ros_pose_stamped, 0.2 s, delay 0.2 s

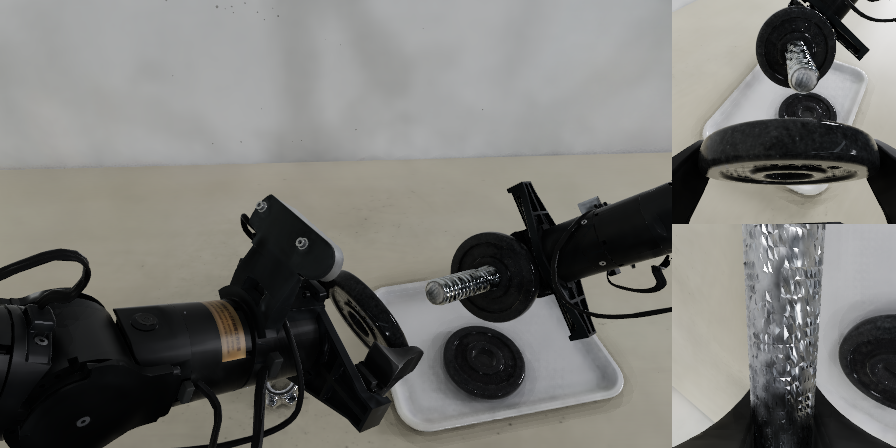R 353 -188 95, 30 60 -74, -79 -27 -55, 21. L 240 -32 174, 50 -70 -51, -81 -59 2, 94. Camera 7 -10 487, 75 0 -66, -2 -100 -2
right_pose: {position: {x: 0.3533, y: -0.1883, z: 0.0948}, orientation: {x: -0.798, y: 0.482, z: 0.030, w: 0.361}}
right_gripper: {position: 0.0210}
left_pose: {position: {x: 0.2395, y: -0.0322, z: 0.1740}, orientation: {x: 0.779, y: -0.388, z: 0.435, w: 0.232}}
left_gripper: {position: 0.0937}

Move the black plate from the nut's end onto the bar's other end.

right_pose: {position: {x: 0.3526, y: -0.1879, z: 0.0946}, orientation: {x: -0.797, y: 0.482, z: 0.031, w: 0.361}}
right_gripper: {position: 0.0000}
left_pose: {position: {x: 0.2451, y: -0.0500, z: 0.1719}, orientation: {x: 0.800, y: -0.413, z: 0.382, w: 0.206}}
left_gripper: {position: 0.0750}
